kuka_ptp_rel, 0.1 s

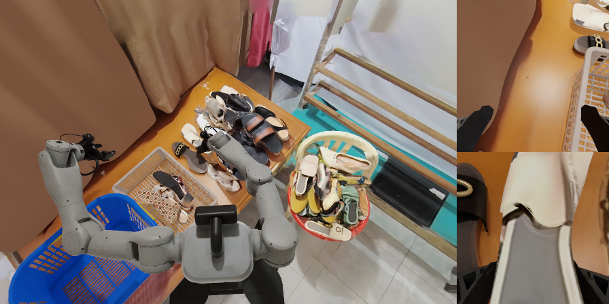R joints -24 -92 1 -31 69 31 14, 614 109 34, 39 49 -78, 70 -71 -9, 57. L joints 59 -17 -86 -70 -7 46 -83, 467 511 300, 51 -28 -81, -48 -88 -1, 82. Camera -119 -45 1349, 46 0 -89, -4 -100 -2

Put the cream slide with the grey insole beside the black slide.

R: PTP_REL {A1 0.02, A2 -0.09, A3 0.00, A4 0.14, A5 -0.01, A6 -0.01, A7 0.06}
R: GRIP(15.9)
